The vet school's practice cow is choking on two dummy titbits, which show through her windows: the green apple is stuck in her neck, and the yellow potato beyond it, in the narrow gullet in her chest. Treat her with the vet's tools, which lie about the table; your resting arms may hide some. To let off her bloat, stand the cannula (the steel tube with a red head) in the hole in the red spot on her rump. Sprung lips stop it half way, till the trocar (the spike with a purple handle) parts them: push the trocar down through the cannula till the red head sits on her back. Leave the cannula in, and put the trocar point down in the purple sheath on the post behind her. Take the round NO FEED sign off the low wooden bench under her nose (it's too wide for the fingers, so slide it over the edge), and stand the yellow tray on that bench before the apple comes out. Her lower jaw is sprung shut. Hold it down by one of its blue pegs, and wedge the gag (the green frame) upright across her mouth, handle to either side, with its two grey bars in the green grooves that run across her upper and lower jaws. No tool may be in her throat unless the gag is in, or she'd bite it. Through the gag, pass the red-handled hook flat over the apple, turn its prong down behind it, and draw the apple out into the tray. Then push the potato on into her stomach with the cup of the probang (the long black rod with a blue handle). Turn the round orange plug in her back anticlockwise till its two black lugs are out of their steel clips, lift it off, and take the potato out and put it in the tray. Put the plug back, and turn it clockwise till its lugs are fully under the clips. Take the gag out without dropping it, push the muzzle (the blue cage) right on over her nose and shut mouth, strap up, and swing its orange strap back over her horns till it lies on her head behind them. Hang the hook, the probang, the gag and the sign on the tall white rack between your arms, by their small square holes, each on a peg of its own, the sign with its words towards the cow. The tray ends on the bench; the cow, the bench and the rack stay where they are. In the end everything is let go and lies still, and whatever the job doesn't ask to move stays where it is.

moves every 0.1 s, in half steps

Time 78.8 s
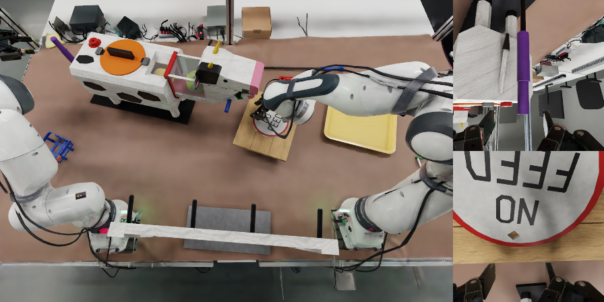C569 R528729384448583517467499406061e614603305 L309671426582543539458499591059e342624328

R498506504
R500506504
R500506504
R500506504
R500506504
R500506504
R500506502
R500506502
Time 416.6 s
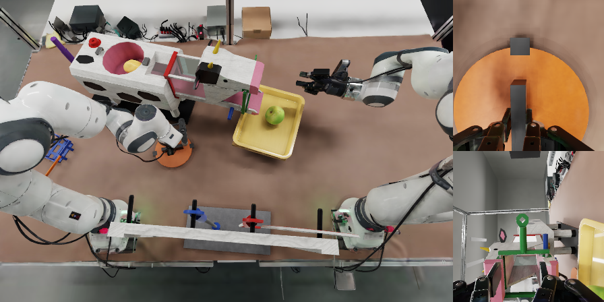C569 R571692398403500524500600500047e636599306 L433756347500600500522500403017e388597297

R500498496 L492508498
R500498496 L492508498
L492508498
L492508498
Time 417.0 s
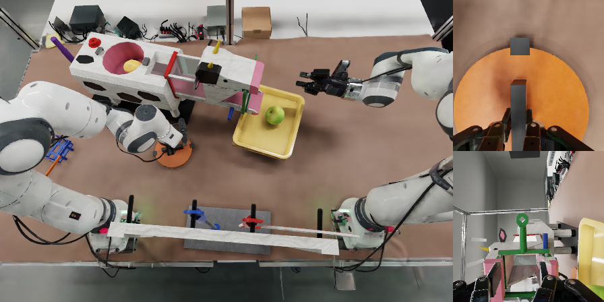C569 R571692398403500524500600499047e637599306 L433756347500600500523500403017e388597297

L492508498
L492508498
L492508498
L492508498
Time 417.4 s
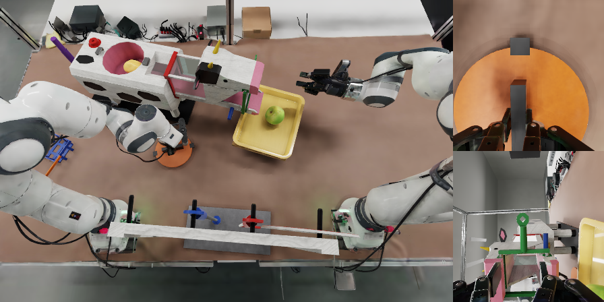C569 R571692398403500524500600500047e637599305 L434756347500600500524500403017e388597297

L492508498
L492508498
L492508498
L492508498
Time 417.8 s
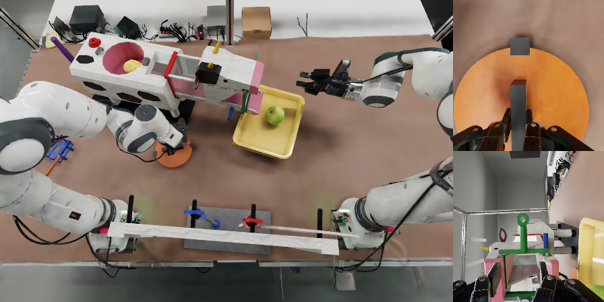C569 R571692398403500525500600500047e637599305 L434756347500600500524500403017e388597297

L492508498
L492508498
L492508498
L492508498
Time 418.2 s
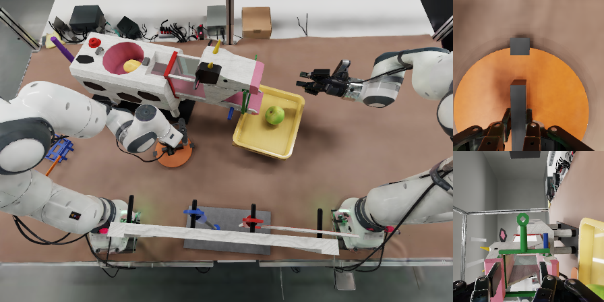C569 R571692398403500525500600500047e637599305 L434756347500600500524500403017e388597297

L492508498
L492508498
L492508498
L492508498
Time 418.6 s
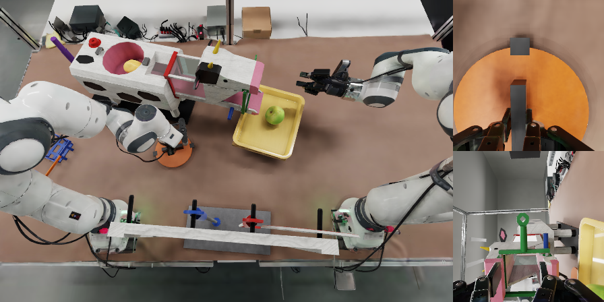C569 R571692398403500525500600500047e637599305 L434756347500600500524500403017e388597297

L492508498
L492508498
L492508498
L492508498
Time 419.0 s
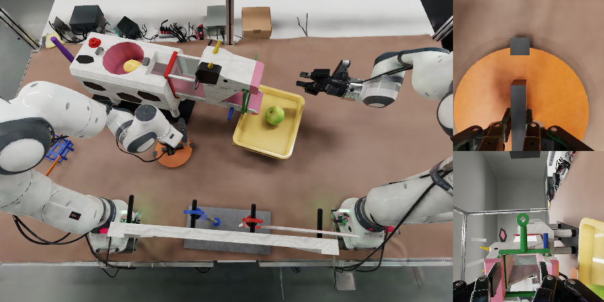C569 R571692398403500525500600500047e637599305 L434756347500600500524500403017e388597297

L492508498
L492508498
L492508498
L492508498
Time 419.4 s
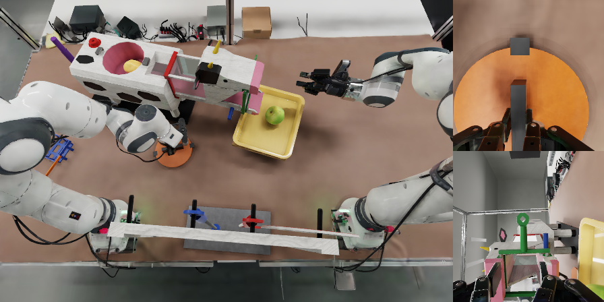C569 R571692398403500525500600500047e637599305 L434756347500600500524500403017e388597297

L492508498
L492508498
L490508498
L492508498
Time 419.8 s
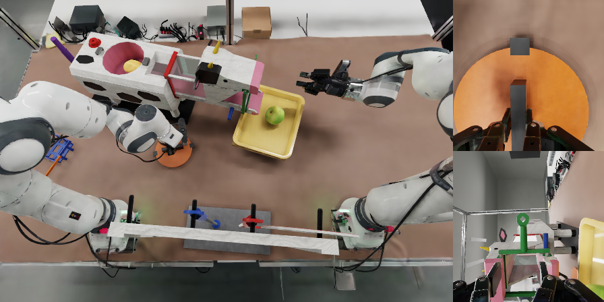C569 R571692398403500525500600500047e637599305 L434756347500600500524500403017e388597297

L492508498
L492508498
L492508498
L492508498
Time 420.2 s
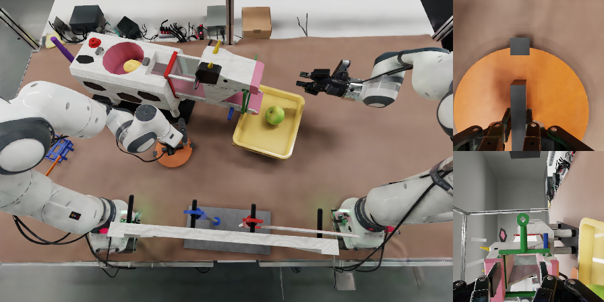C569 R571692398403500525500600500047e637599305 L434756347500600500524500403017e388598297

L492508498
L492508498
L492508498
L492508498
L492508496
L492508496
L492508496
L492508496
L492508496
L492508496
L492508496
L492508496
L492508496
L492508496
L492508496
L492508496
L492508496
L492508496
L492508496
L492508496
L492508496
L492508496
L492508496
L492508496498498502534
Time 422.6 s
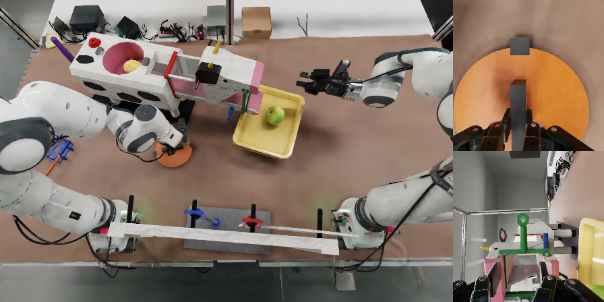C569 R571692398403500525500600500047e637599305 L434756347500600501524500403017e388598298

L492508496498498502534
L492506496498500502534
L496504498498500500524
L500498498500502500511
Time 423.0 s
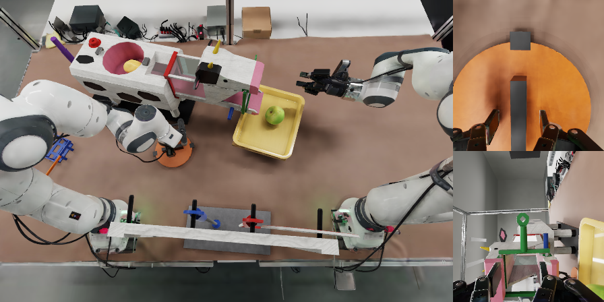C569 R571692398403500525500600500047e637599305 L432758347500600499525499403050e388598299

L502494500
L502494500
L502494500
L502494500
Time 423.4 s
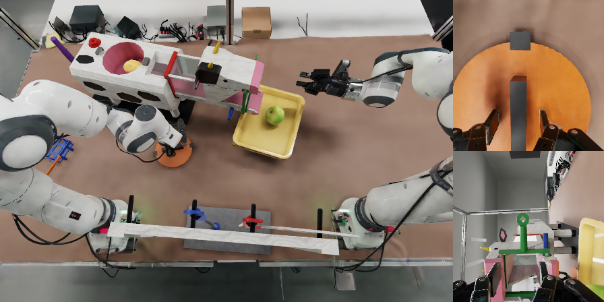C569 R571692398403500525500600500047e637599305 L432758347500600499525499403050e388598299

L502494500
L502494500
L502494500
L502464500
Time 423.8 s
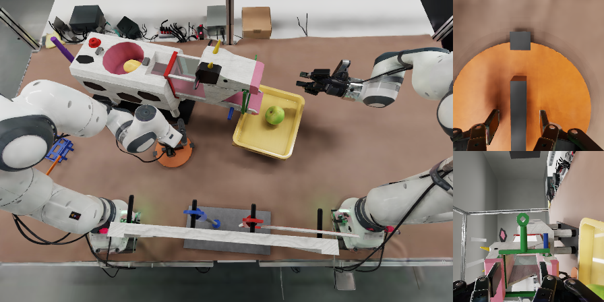C569 R571692398403500525500600500047e637599305 L432758347500600499524499403050e388598298

L502434500
L500396498
L492366496
L484342494504502508500
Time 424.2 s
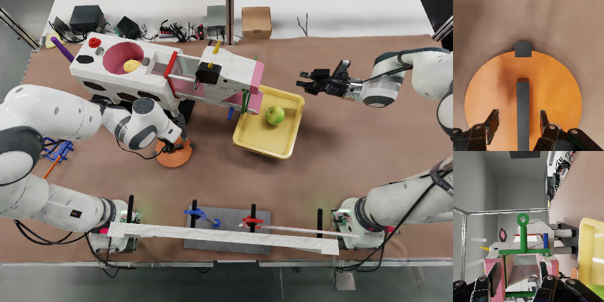C569 R571692398403500525500600500047e637599305 L434748348500600498523498403050e386595289

L480332492504504510500
L476326492506506514500
L478328492506506514500
L478332496504506516500
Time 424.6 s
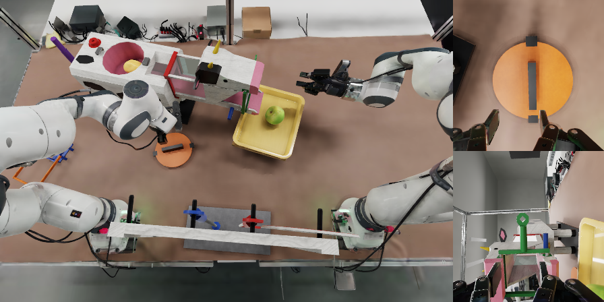C569 R571692398403500525500600500047e637599305 L430724350492600502521503402050e380592267

L478336500504508518500
L474342514504506522500
L468346530504506524500
L462354548504504526500
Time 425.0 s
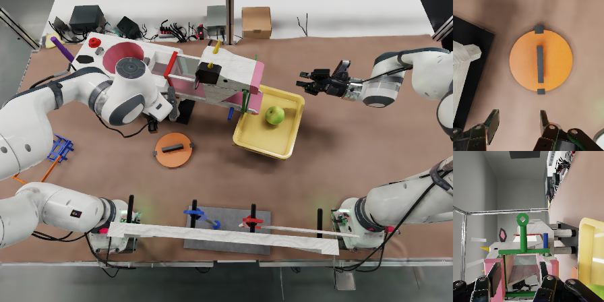C569 R571692398403500525500600500047e637599305 L426701354481598505517508402050e376592256

L456362564504502526500
L456372580504502524500
L458382590502504522500
L470408590500508516500
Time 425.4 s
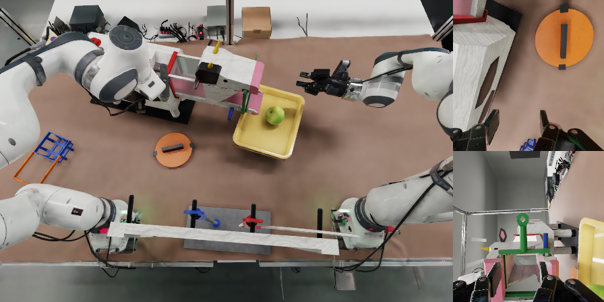C569 R571692398403500525500600500047e637599305 L418681366469594511515516402050e377592257

L482432590496512512500
L488448586494514508500
L496468560494512506500
L502470562492520500521
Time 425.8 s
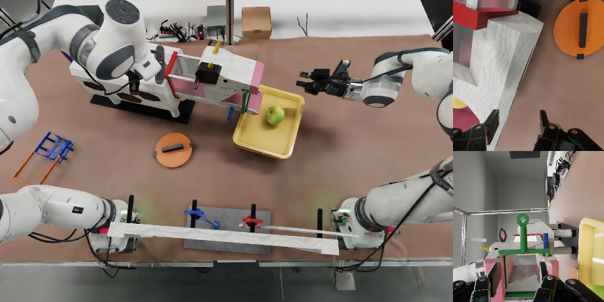C569 R571692398403500525500600500047e637599305 L415674378466593513509517402051e379591265

L508470568490530496521
L510472558492530494519
L514472562492534488509
L522476560492540482500
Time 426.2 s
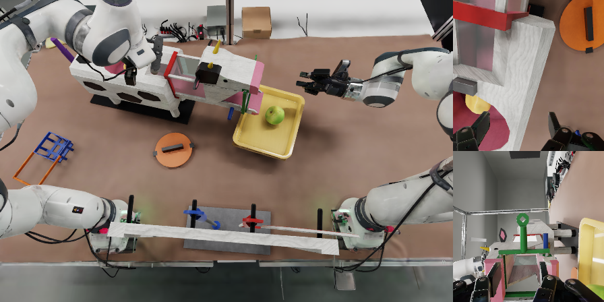C569 R571692398403500525500600500047e637599305 L414670388470594516494515401072e379591271

L522474564490544474500
L522470566490546468500
L506468572492540466500
L492468574492532468500
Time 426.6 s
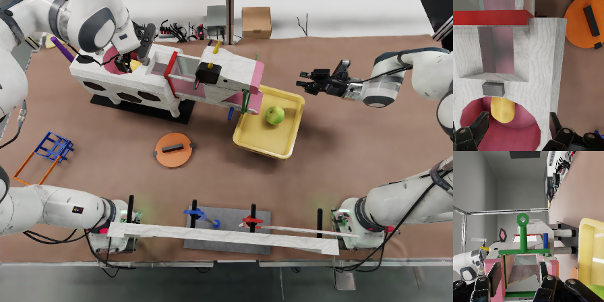C569 R571692398403500525500600500047e637599305 L413666398484597518475514404073e378591275

L484470572494526470500
L476474572494520474500
L474476572494514476500
L472478572496512478500
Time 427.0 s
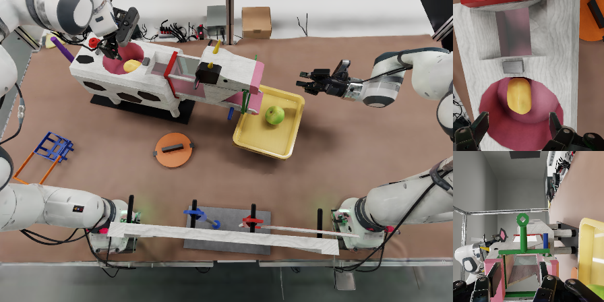C569 R571692398403500525500600500047e637599305 L405663409495598518468515406073e377592280

L488484552496508482500
L492496544494508484500
L496504536494506486500
L498506532494506486500
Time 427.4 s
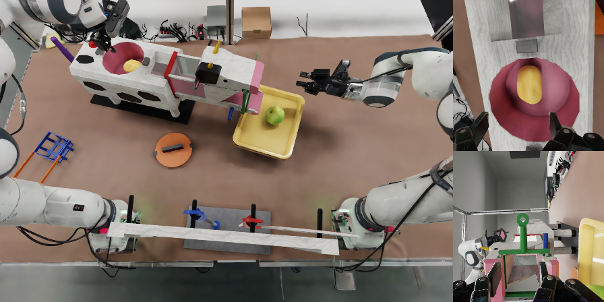C569 R571692398403500525500600500047e637599305 L399663417499598517467516407073e376593286

L498506528494506486500
L506510518496506486500
L516512508496506488500
L524512502498506490500
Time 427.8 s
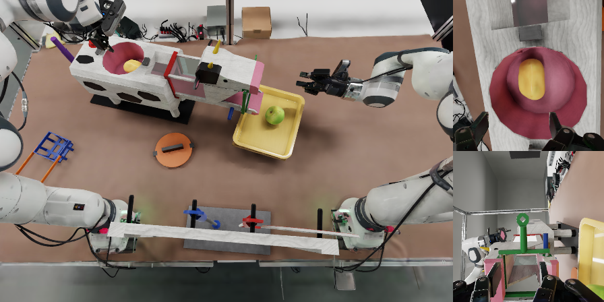C569 R571692398403500525500600500047e637599305 L395666420501599516467515407073e376594290

L528512500500504490500
L528512498500504490500
L526516496500504490500
L526518494498504490500
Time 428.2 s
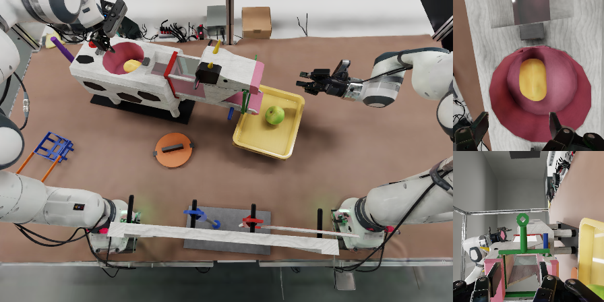C569 R571692398403500525500600500047e637599305 L396668421501599516467515407073e376594291

L526512492498504490500
L526506492500504490500
L526502492500504490500
L526500492500504490500
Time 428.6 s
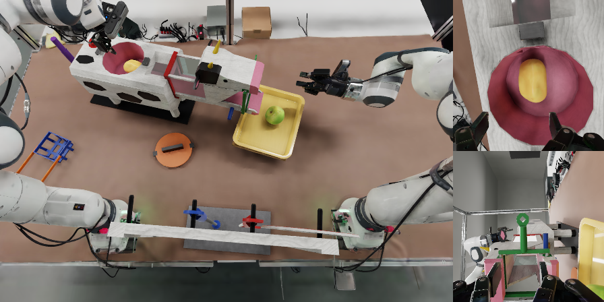C569 R571692398403500525500600500047e637599305 L396669421501599516467515407073e376594291

L526498492500504490500
L526498492500504490500
L526498492500504490500
L526498490500504490500
L526498490500504490500
L520498490500504492500
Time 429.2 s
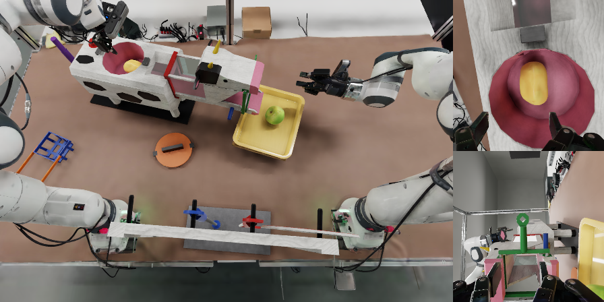C569 R571692398403500525500600500047e637599305 L397670421503599516466516407073e376594291

L518498490500502494500
L516498490500502494500
L516496492500502494500
L516496492500502494500
L516496492500502494500
L516496492500502494500
L516496492500502494500
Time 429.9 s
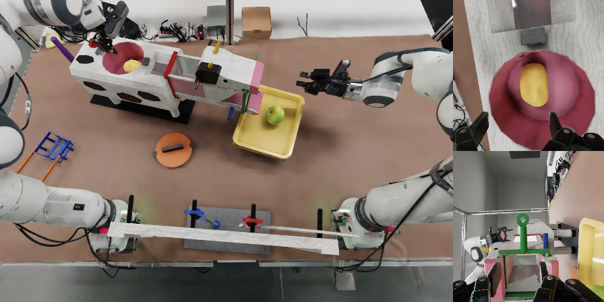C569 R571692398403500525500600500047e637599305 L398670421504599516466516407073e376594291

L512496492
L508496492
L506496492
L504498492
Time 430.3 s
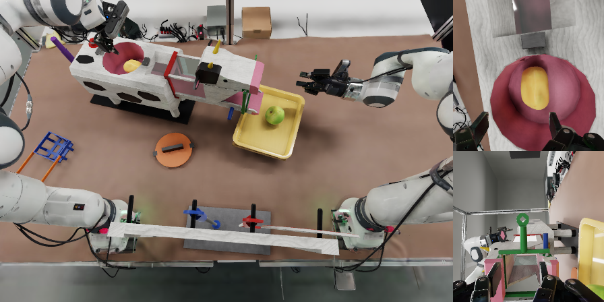C569 R571692398403500525500600500047e637599305 L399669421506599516466517407073e376594291

L502498492
L502498494
hold
hold
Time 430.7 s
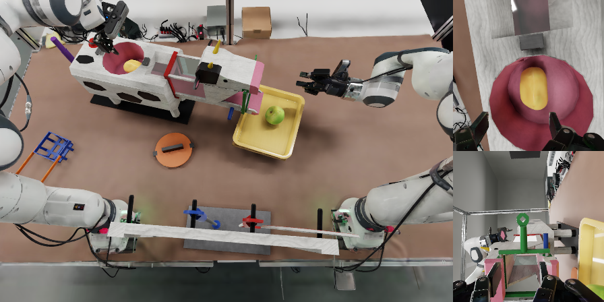C569 R571692398403500525500600500047e637599305 L399669420506599516466517407073e376594290

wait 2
L506518500
L508536500502500500500
L510550498504500498500
L510556498
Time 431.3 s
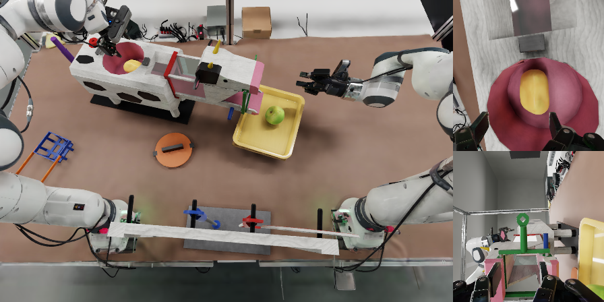C569 R571692398403500525500600500047e637599305 L400674420507598517466518408073e376594290

L506554496
L504550496
L504544498
L504542502
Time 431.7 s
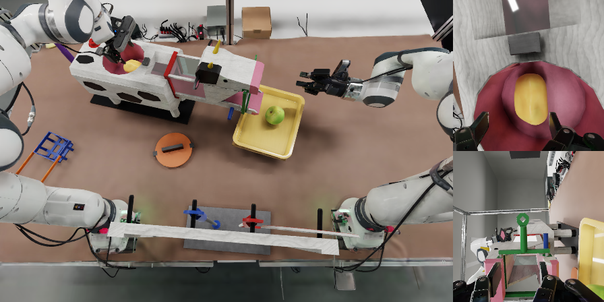C569 R571692398403500525500600500047e637599305 L400681419507598518466519408073e376594290

L504540504
L502540506
L502538508
L504538510
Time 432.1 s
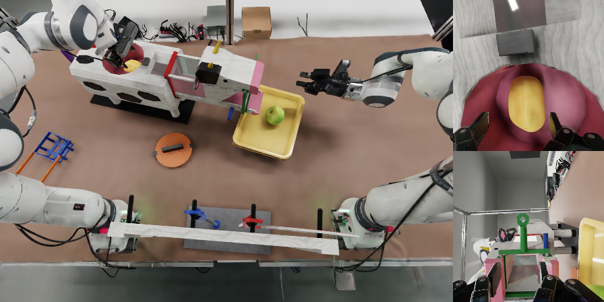C569 R571692398403500525500600500047e637599305 L400686418507598518466519408073e376594290

L504538510
L504538512
L504536512
L506534514
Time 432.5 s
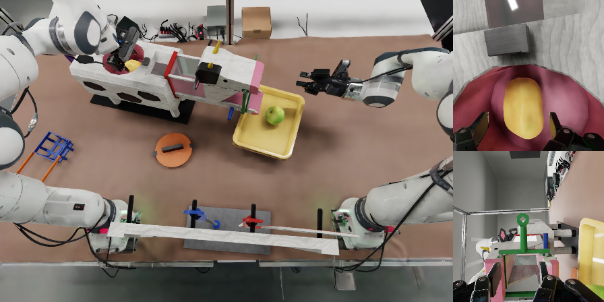C569 R571692398403500525500600500047e637599305 L400690418507598518466519408073e376594291

L506532514
L506530514
L504526512
L504524512
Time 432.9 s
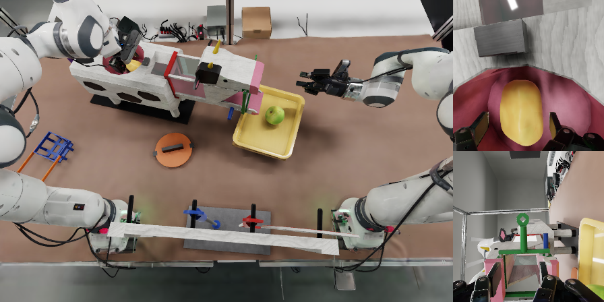C569 R571692398403500525500600500047e637599305 L400693418507598518466519408073e376594292

L504526512
L504524512
L504520514
L504514514
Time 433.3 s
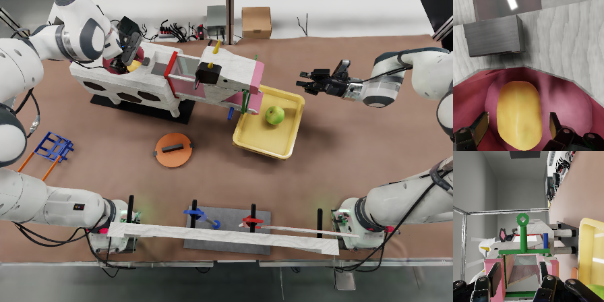C569 R571692398403500525500600500047e637599305 L400695418507598518466519408073e376595293

L506510514
L504508514
L504508514
L504508514
L504508514
L504508514
L504508514
L504506512
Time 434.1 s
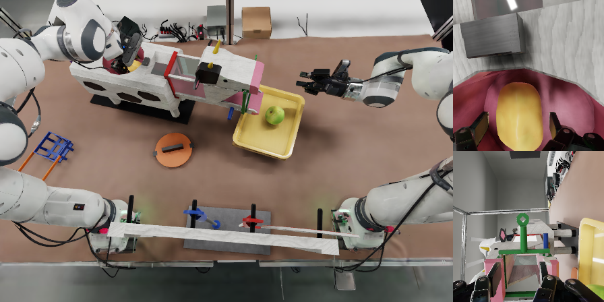C569 R571692398403500525500600500047e637599305 L400697418507598518466519408073e376595294

L502502512
L502498508
L500496506
L500494504
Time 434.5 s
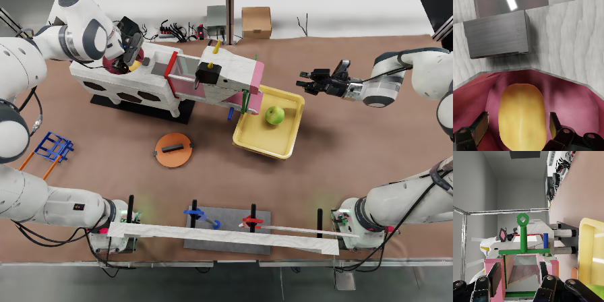C569 R571692398403500525500600500047e637599305 L401697419507598518466519408073e377595295

L498494502
L498494502
L498494502
L498494502
L498494502
L498494502
L498494502
L500496502
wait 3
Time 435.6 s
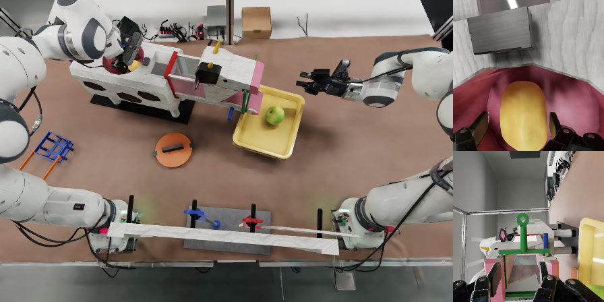C569 R571692398403500525500600500047e637599305 L400697420507598518466519408073e376595295

L502498500500500500460
L502498500500500500460
L502500500500500500460
L500502496500500500460
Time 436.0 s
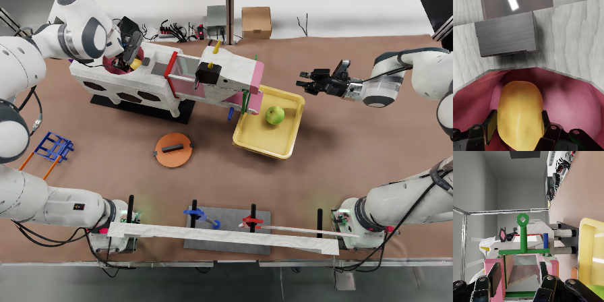C569 R571692398403500525500600500047e637599305 L401696420507598518466520408053e377595295

L498506496500500500460
L496506494500500500460
L496506494500500500460
L496506496
L496506494
L496506494
L496506494
L496506494
L496506494
L496506494
L498506494
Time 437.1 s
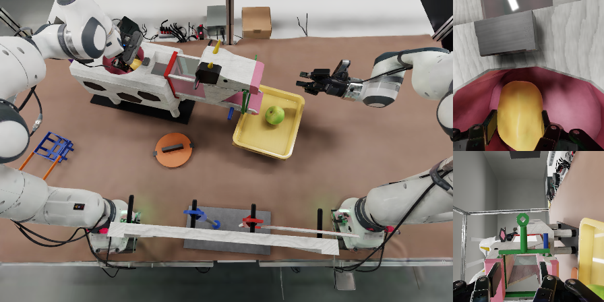C569 R571692398403500525500600500047e637599305 L401696420507598518466520408053e376595295

L498504496
L500502496
hold
hold
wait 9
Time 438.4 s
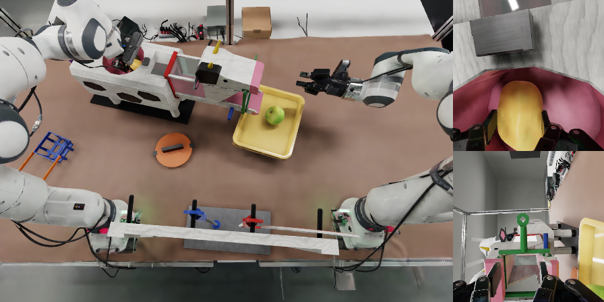C569 R571692398403500525500600500047e637599305 L401697420507598519466520408053e376595295

hold
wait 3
L500478498
L500456498
L500432498
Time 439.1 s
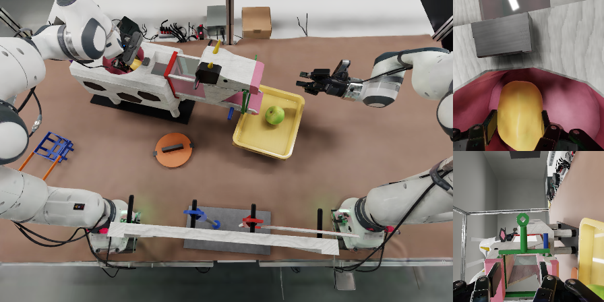C569 R571692398403500525500600500047e637599305 L401695420507598519466520408053e376595294

L498412498
L498394502
L498384504
L498372504
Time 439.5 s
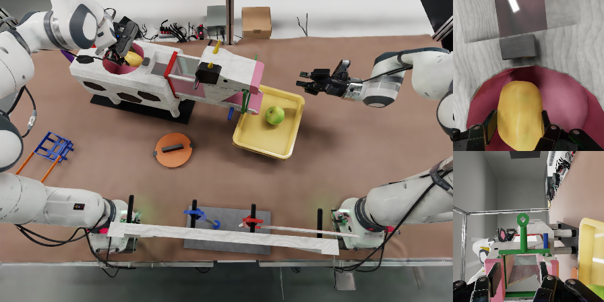C569 R571692398403500525500600500047e637599305 L401682419508598519465520409053e376594289

L498364502
L508370470498500502490
L518380440
L524410418500502504490
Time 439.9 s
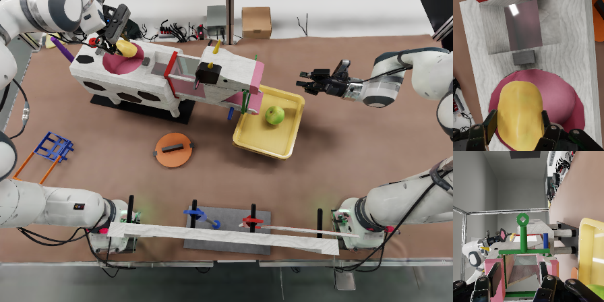C569 R571692398403500525500600500047e637599305 L403665414508598519462520410053e376592283

L524434408
L522454404500502504490
L514474422
L520478422500500502490
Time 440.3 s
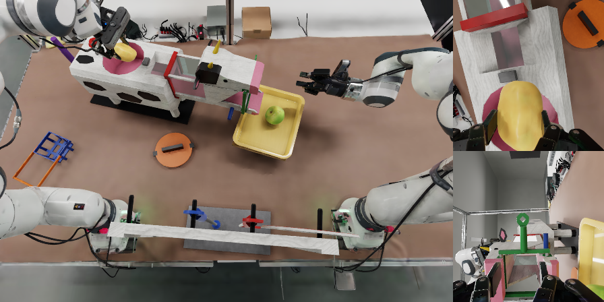C569 R571692398403500525500600500047e637599305 L407658402507598519459520411053e376591271

L526478420
L536476412500500500490
L530476426
L534476426500502500490
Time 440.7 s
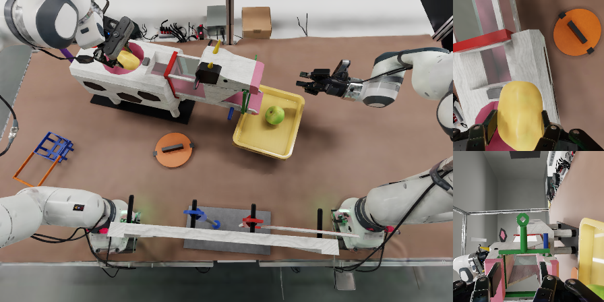C569 R571692398403500525500600500047e637599305 L413657391507598519456520412053e375592262

L540478426502502500490
L550480422500502500490
L542482434
L546482434500500502490
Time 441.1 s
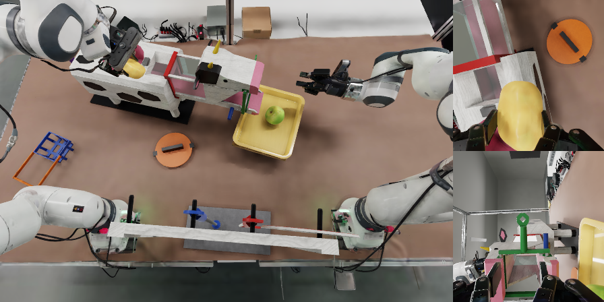C569 R571692398403500525500600500047e637599305 L419656382507598519453520414053e375592255

L550482434502502502490
L558482430502502500490
L548484442
L550484442500502500490
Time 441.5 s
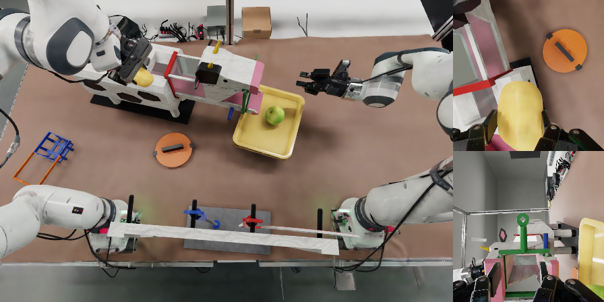C569 R571692398403500525500600500047e637599305 L428655372506598520450520416053e374594249

L554486440500502500490
L566486436500504500490
L556486446
L558486448502502500490
